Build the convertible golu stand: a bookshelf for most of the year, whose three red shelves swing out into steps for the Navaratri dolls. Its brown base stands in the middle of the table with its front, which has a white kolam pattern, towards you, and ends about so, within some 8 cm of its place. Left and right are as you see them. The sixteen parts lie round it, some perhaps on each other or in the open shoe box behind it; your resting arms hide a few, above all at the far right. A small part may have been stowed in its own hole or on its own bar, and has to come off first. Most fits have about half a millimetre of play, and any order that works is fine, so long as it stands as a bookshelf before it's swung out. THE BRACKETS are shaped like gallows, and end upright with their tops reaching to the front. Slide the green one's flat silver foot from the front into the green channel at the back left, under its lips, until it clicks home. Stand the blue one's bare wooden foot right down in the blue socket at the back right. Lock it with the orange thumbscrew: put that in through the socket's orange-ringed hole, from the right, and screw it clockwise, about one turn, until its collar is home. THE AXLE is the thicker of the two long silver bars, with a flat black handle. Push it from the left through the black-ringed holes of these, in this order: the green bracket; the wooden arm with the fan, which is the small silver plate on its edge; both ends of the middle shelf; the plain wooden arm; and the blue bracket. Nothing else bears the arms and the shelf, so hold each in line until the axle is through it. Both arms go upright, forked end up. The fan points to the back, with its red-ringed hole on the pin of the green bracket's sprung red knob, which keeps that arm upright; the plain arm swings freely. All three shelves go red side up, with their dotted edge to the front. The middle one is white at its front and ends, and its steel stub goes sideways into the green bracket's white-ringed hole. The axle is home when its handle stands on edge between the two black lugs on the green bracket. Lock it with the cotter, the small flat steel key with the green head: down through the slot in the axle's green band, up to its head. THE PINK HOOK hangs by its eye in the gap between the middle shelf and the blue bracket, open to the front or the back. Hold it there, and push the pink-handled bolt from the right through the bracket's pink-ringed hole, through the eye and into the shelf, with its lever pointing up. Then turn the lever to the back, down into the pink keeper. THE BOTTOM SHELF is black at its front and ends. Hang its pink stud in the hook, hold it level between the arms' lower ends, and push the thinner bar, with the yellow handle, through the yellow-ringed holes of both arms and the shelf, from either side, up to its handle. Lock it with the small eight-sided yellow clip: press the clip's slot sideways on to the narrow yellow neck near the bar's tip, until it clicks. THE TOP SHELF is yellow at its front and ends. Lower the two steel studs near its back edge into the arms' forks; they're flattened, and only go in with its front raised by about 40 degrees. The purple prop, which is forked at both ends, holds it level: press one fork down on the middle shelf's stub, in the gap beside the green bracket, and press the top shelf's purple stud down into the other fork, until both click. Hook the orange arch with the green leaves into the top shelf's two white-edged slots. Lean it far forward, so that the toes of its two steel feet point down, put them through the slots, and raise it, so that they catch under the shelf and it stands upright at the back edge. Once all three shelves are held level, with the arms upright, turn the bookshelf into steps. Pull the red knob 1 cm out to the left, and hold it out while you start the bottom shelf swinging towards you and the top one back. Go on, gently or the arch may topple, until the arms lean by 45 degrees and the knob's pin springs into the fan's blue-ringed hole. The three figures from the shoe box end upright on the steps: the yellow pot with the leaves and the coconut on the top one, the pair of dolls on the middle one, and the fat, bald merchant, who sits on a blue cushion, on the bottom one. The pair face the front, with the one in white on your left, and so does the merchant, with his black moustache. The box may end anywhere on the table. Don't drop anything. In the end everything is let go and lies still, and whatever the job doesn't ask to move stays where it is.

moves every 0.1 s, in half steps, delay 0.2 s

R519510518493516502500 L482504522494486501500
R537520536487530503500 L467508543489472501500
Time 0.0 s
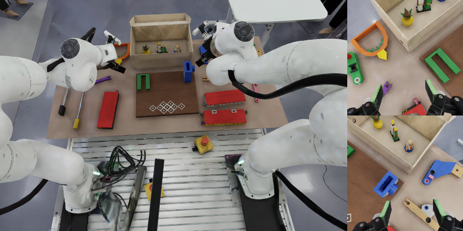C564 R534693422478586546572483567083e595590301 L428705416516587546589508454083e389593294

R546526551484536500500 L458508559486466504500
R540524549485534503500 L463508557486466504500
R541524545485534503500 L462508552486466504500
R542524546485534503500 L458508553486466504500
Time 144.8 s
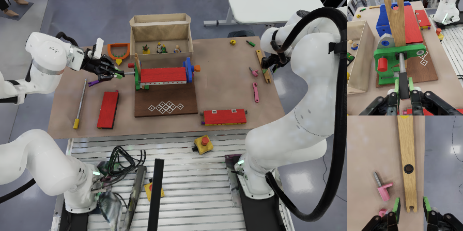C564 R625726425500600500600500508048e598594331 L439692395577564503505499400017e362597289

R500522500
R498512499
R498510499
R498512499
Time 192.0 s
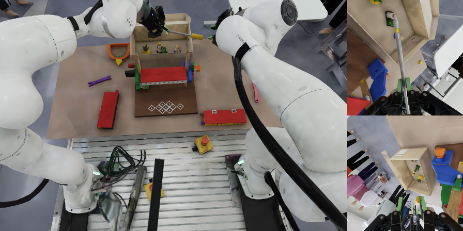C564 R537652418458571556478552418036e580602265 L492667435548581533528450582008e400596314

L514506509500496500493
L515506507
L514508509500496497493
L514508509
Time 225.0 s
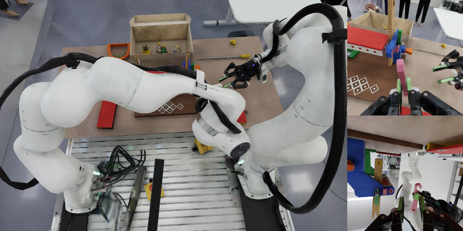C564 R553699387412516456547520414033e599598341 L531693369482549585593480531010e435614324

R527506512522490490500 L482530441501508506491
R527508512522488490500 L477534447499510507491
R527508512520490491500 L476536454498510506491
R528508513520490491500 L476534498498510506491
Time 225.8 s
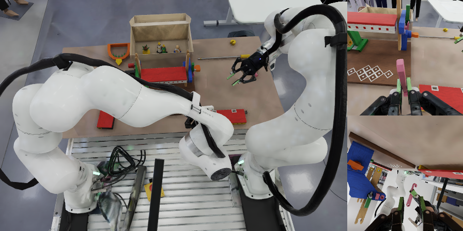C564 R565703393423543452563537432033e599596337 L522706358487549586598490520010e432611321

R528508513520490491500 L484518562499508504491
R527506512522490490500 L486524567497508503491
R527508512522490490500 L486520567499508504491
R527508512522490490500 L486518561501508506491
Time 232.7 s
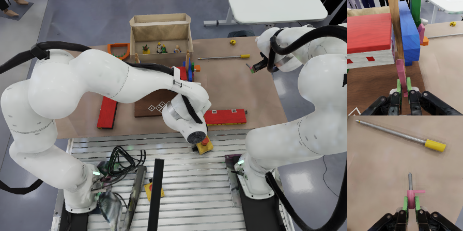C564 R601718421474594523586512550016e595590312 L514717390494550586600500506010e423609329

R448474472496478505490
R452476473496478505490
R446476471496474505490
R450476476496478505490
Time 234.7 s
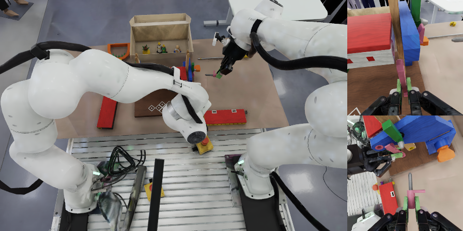C564 R548695396460589478515530594016e595590301 L514717390494550586600500506010e423609329

R481490489497490503490
R482490487497488503490
R475488487497488503490
R480490493499492502490
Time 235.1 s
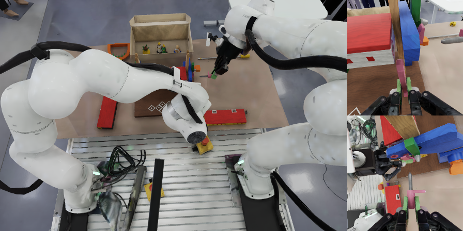C564 R542692393461588472504532595016e594590302 L514717390494550586600500506010e423609329

R485494493499494502490
R485492493499494502490
R485492493499494502490
R487492494499494502490
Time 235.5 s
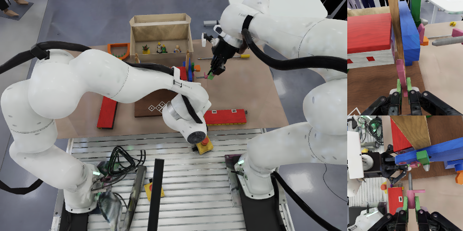C564 R538691391462587469499533594016e594590303 L514717390494550586600500506010e423609329

R487494494499492502490
R491496495
hold
hold
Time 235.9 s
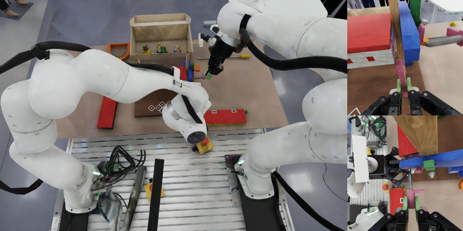C564 R535689390463587467494533594016e594590304 L514717390494550586600500506010e423609329

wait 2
L502494501496500499491
L503490500494500498491
L500488500
L498486499
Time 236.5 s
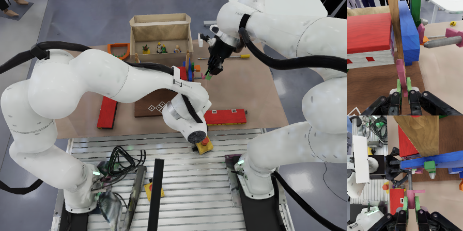C564 R535689390463587466494534594016e594590304 L514716390494551586600499507010e423609329

L500488497
L500488500
L497486500
L498486499
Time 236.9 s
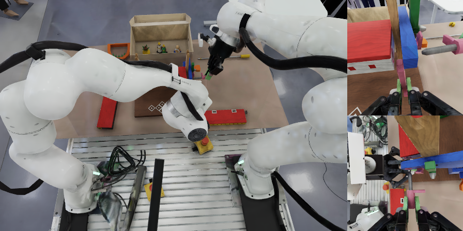C564 R535689390463587466494534594016e594590304 L514714390495552585600499507010e422608327

L498488499
L498488499
L497488500
L497488500
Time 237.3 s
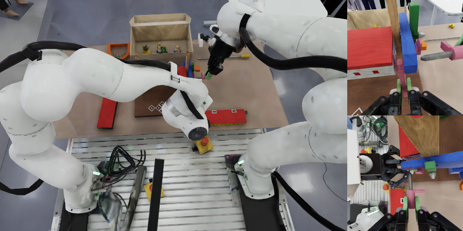C564 R535689389463587466494534594016e594590304 L514712390495552585600499507010e421607326

L498488499
L498488499
L497488500
L497492500
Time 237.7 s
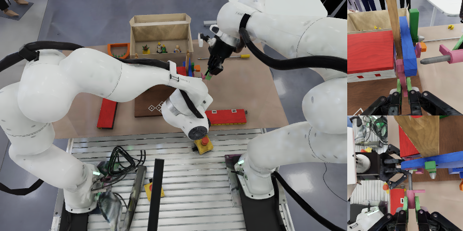C564 R535689389463586466494534594016e594590304 L514710390495552585600499507010e421606325

hold
hold
hold
hold
hold
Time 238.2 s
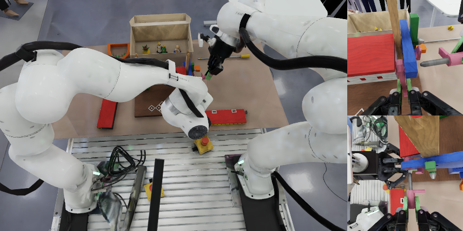C564 R535689389463586466494534594016e594590304 L514709390495552585600499507010e420606324

hold
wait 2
R494500498499502504490
R488500495496504507490
R491500498498502506490
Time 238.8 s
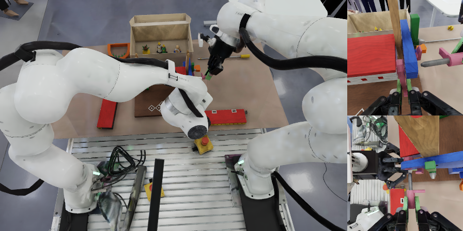C564 R535689389462586466494534594016e594590304 L514708390495552585600499506010e420605324

R491500498499500504490
R486500498499502504490
R488502498
R490502499
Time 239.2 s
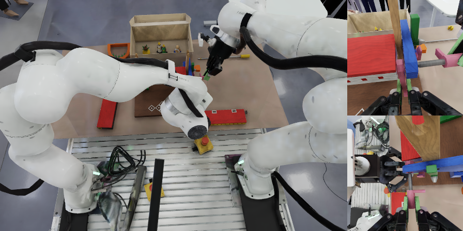C564 R533689389458584466494535594016e594590304 L514708390495552585600499506010e420605324

R487500500
R489500501
R487500500
R487498500
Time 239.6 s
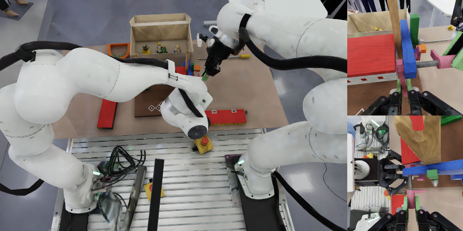C564 R531689388457584466494535594016e594590304 L514708390495552585600499506010e420605324

R487498500
R484498500
R484498500
R487498500
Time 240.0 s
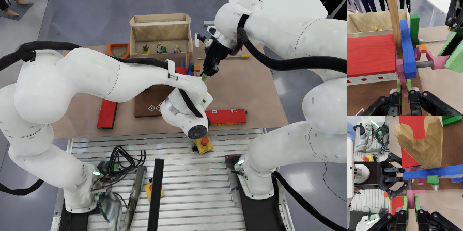C564 R529689388457584466494535594016e594590304 L514708390495552585600499506010e420605324

R493498499
R496500499
R496500499
hold
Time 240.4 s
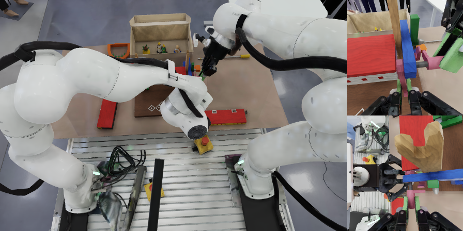C564 R528689388457584466494535594016e593590305 L514708389495552585600499506010e420605324

hold
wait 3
R500498500
R500498500500500500514
R500498500500500500514
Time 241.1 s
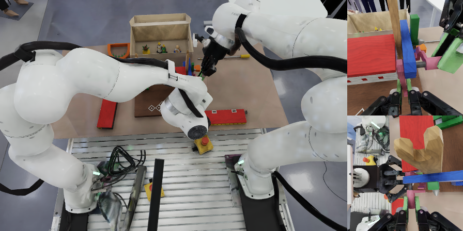C564 R527689388457584466494535593016e593590305 L514708389495552585600499506010e420605324

R500500500500500500514
R502502504500502500506
R503504503
hold
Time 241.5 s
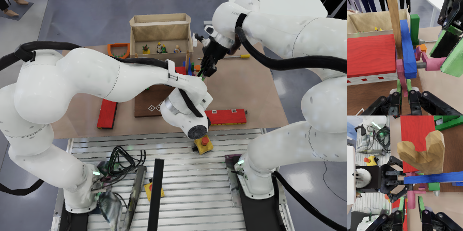C564 R527689388457583466494535593030e593590305 L514708390495552585600499507010e420605324

hold
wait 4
R515476510497502500500
R529454519493504502500
R540460515482512506500
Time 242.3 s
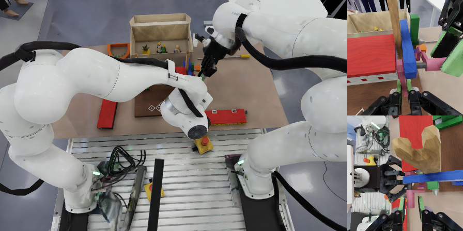C564 R528689389457583466495536593030e593590306 L514708390495552585600499506010e420605324

R536486504474520507500
R530508499470522508500
R527504499471522507500
R527498499472522508500
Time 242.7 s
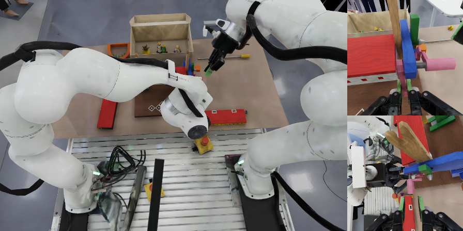C564 R535684391449576460503548588030e594590308 L514708390495552585600499506010e420605324

R527500499471522510500
R528502497471522510500
R530502499470522508500
R527500499471522507500
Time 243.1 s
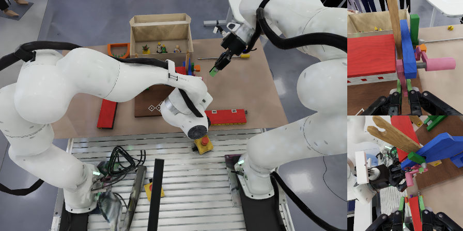C564 R540685391438564455513566574030e594590314 L514708390495552585600499506010e420605324

R527500499471522510500
R528500500471522510500
R530500499471522510500
R526500501472522508505
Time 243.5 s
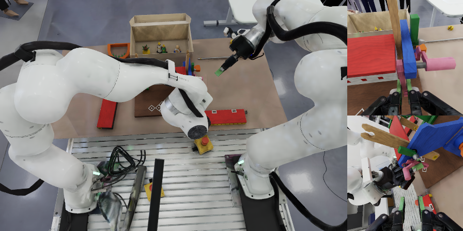C564 R546685391426550454520581555030e595591319 L514708390495552585600499506010e420605324

R521502499472522508505
R513502497471522510505
R503502497471522510500
R485502496470522508500
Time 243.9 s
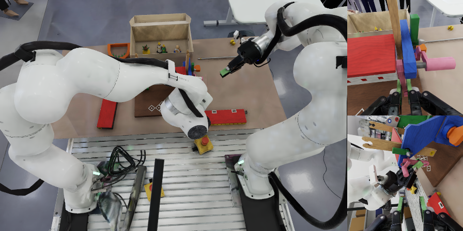C564 R551686391416536458522592534035e596592323 L514708390495552585600499506010e420605324

R474502497471522507500
R469502497472522508500
R469504497472522508500
R470504496471522510500
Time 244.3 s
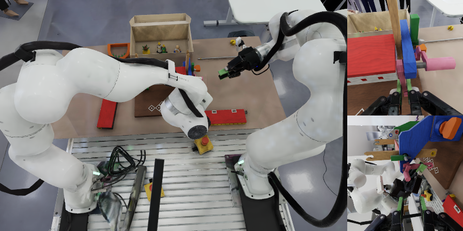C564 R548687390408522467520598509035e597592325 L514708390495552585600499506010e420605324

R471504497471522510500
R473504498475520508500
R476504498479518506500
R478500498483514504500
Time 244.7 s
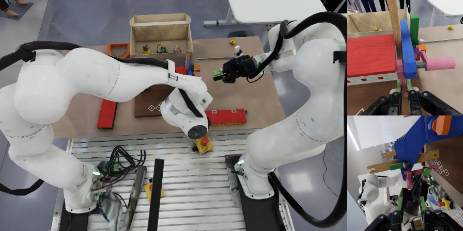C564 R542688390403510479513598486035e597592325 L514708390495552585600499506010e420605324

R488498498490508502500
R490498499490506502500
R487498500487508503500
R483500496486512504500
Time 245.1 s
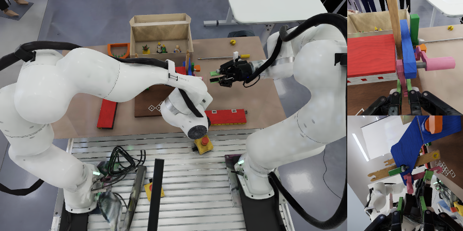C564 R539689389401505486509596475035e597592324 L514708390495552585600499506010e420605324

R484500497486512504500
R491498498492508504500
R496498499
hold
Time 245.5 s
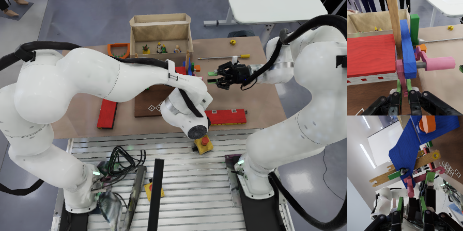C564 R536689389400502494504594465035e596592323 L514708390495552585600499506010e420605324

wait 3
R483498499507500501500
R470498498512500505500
R464500496512500505500
R476504498510502503500
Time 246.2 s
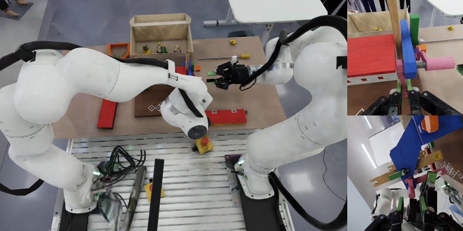C564 R534689389400501494502595468035e596592323 L514708390495552585600499506010e420605324

R486502498506502502500
R486502498
R486500498
R484502500
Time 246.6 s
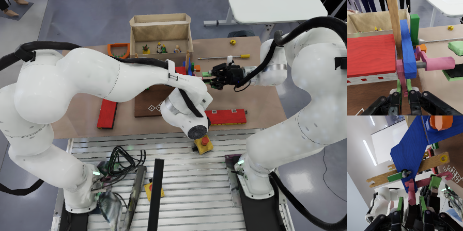C564 R529689389400499495500596473035e595592323 L514708390495552585600499506010e420605324

R486502498
R487500500
R493500499503500500465
R497500500503500500465
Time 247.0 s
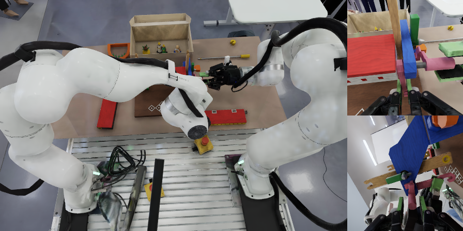C564 R526689388400499495500596473035e594592323 L514708390495552585600499506010e420605324

R500500500500500500468
R500500500500500500477
R500500500500500500484
R500500500500500500484
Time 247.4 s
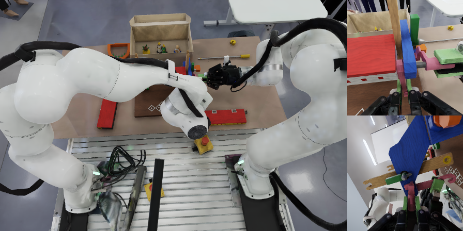C564 R526689388400499495500597474017e594592323 L514708390495552585600499506010e420605324

R500500500500500500484
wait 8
R500500500530500502490
R500500500560500503490
R500500500570500504490
R500500500569500505490
R502500501569502505490
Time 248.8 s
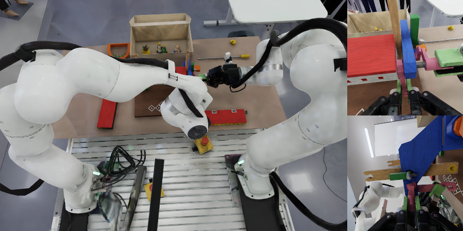C564 R526689388400499494499600503017e594592323 L514708390495552585600499507010e420605324

R502500501569502505490
R502500501569502505490
R502498501569502505490
R502498501569502505490
